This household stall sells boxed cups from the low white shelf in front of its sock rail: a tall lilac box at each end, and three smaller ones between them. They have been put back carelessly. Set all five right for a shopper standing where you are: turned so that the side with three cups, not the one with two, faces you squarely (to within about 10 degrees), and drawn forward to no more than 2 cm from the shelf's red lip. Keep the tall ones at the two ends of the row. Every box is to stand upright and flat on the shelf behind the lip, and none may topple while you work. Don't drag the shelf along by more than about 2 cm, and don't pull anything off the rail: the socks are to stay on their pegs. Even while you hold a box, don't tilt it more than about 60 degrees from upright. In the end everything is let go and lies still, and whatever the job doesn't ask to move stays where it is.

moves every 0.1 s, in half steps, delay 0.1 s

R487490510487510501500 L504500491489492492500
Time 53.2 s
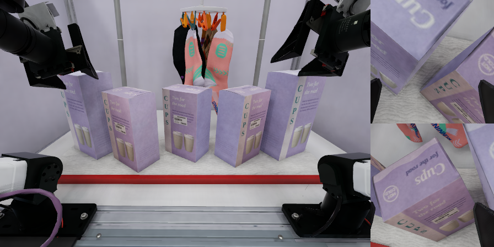C523 R560507360469523592591537522086 L432516365505539592596473506087

R475478521476522502500 L508502482476482486500
R473472525464532506500 L518498479466472480500
R502474536461554508500 L519482478465462478500
R536496539459570509500 L520482486467450477500
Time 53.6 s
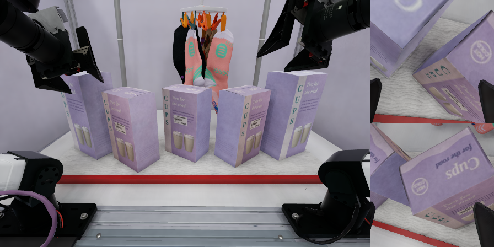C523 R550504361467537587590540517086 L438518363507553584595470512087

R536506523460564511500 L520488491467442477500
R527518515461554513500 L519496501467440477500
R519526513458546512500 L519498505467442477500
R512534514458544512500 L518494508468446476500
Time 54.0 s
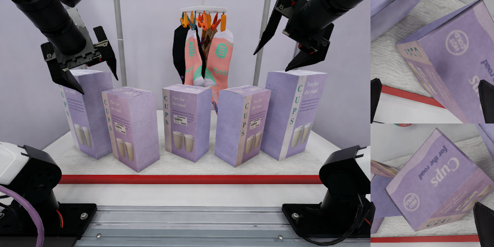C523 R552506365487553584589544486086 L446519364496571571587468537087

R508536514456542511500 L521488509467452475500
R500534512456540511500 L527480508465456474500
R494532510456540511500 L530472504465458474500
R490526506458538510500 L536472498463462475500
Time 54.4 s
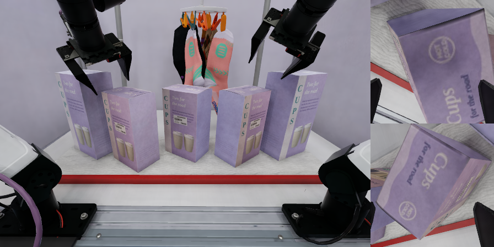C523 R551511369500570571582541460086 L452519368490583555574469560087

R488520502462536510500 L535480492465466478500
R493512495470530508500 L523486485470470483500
R493510492470530508500 L507486480480478488500
R496502489472528507500 L494486481489486492500
